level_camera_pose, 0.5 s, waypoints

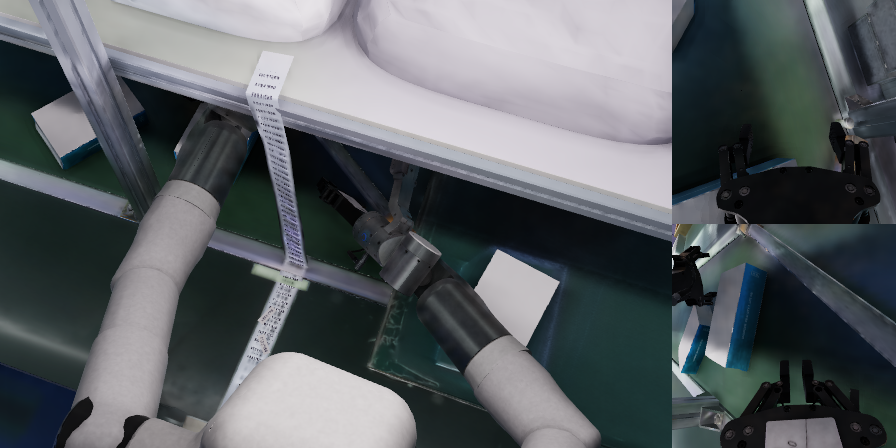R -14 1243 660, -47 45 76, 67 74 -2, 11. L -240 1229 887, -38 61 69, 54 -46 70, 70. Camera 1279, 0 90 43, 100 0 0
R497811415453545576567574498011 L440807472462561569554454570070

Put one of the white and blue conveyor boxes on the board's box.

R495812416453546576568574498000 L444811469464562570556454569070
